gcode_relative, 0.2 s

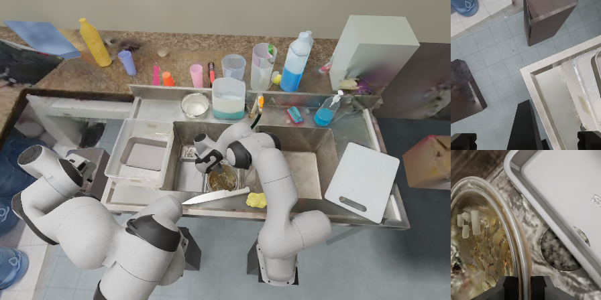R 455 95 -144, -18 -20 -96, 60 75 -26, 9. L 118 547 313, 0 0 -100, 93 -38 0, 78. Camera -178 -27 1195, 50 3 -87, 6 -100 0

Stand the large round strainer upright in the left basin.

T1 G91 G1 X0.0 Y-0.8 Z-19.9 A0.0 B0.0 C0.0 S0.0
